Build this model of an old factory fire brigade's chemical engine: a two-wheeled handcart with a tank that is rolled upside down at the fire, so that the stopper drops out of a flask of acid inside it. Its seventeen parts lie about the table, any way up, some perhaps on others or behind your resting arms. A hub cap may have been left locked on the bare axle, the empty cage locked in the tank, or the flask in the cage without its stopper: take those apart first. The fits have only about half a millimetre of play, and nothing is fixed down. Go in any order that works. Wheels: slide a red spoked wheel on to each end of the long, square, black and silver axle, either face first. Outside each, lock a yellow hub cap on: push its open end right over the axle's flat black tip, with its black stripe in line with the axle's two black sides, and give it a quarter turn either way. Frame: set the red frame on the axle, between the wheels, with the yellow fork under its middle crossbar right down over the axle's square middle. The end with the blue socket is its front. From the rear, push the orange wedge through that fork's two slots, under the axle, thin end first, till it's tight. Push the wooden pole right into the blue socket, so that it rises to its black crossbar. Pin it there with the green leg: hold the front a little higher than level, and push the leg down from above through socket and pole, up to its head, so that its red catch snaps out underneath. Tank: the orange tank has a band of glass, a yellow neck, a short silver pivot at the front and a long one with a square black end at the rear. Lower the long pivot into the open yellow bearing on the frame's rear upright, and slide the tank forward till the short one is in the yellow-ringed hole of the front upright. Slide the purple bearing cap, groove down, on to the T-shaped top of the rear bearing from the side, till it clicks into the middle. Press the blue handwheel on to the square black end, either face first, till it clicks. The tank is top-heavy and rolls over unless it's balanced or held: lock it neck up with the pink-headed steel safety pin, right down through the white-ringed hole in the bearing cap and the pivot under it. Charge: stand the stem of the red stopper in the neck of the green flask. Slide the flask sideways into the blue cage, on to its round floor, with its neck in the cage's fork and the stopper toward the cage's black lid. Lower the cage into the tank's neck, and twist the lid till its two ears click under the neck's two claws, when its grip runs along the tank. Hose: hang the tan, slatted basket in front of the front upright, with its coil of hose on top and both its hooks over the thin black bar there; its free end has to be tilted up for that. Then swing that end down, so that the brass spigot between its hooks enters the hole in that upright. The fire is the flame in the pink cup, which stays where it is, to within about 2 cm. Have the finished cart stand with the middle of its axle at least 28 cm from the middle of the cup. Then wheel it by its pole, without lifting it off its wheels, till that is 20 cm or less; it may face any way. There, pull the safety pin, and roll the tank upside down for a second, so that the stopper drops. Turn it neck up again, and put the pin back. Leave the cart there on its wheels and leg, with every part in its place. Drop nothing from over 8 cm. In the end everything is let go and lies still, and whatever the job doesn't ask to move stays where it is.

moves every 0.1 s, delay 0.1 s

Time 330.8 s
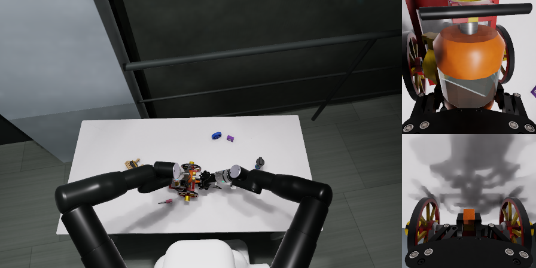C563 R496808344429570507510500599014e596714303 L487790345526594521490525404061e409689294

L495498501
L495498501
L494499501
L493499501
L494498501
